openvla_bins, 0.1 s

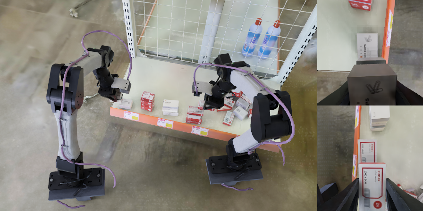R 197 -8 1119, -35 47 81, 18 -82 55, 35. L -192 -43 1208, 25 59 77, -17 80 -57, 37. Camera 1050, 0 -56 -83

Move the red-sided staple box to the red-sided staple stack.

127 128 128 128 128 128 0 128 128 128 128 128 128 0
